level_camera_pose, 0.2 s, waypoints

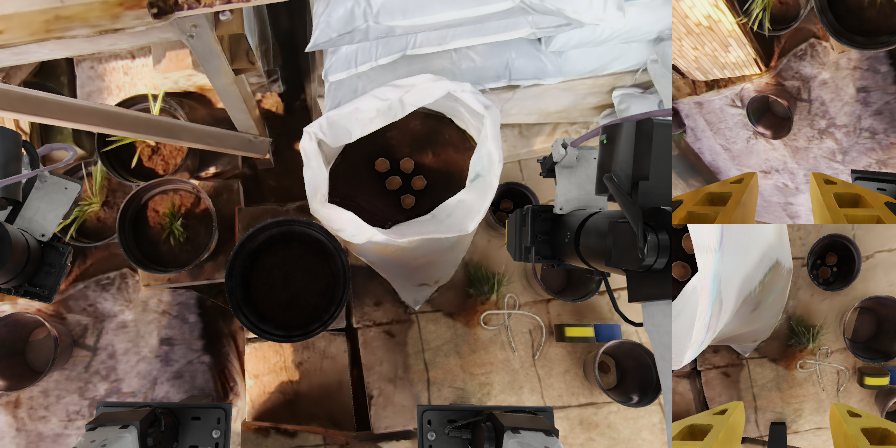R 251 523 107, 2 97 25, 100 -2 -2, 42. L -354 491 67, -40 92 7, 88 40 -25, 25. Camera 881, -1 97 22, 100 1 0
R563631277502597525600498498042 L411623267460592507588540475025

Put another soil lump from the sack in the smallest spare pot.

R547629286510598516599488512043 L411623267460592507588540475026
